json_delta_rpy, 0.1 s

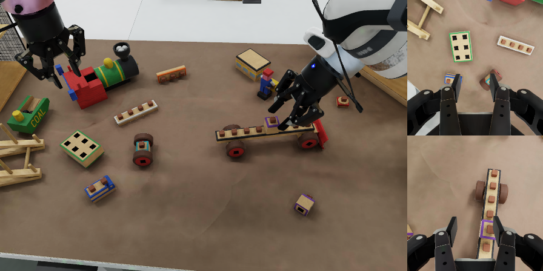R 494 -110 132, -20 55 -81, 94 34 1, 54. L 480 355 251, -1 0 -100, 80 -60 -1, 45. Camera -7 -2 703, 61 9 -79, 9 -100 -4

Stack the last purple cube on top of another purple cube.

{"right": {"position": {"x": -10.9, "y": -5.1, "z": -0.8}, "rotation": {"roll": 0.1, "pitch": 0.3, "yaw": 2.1}}}
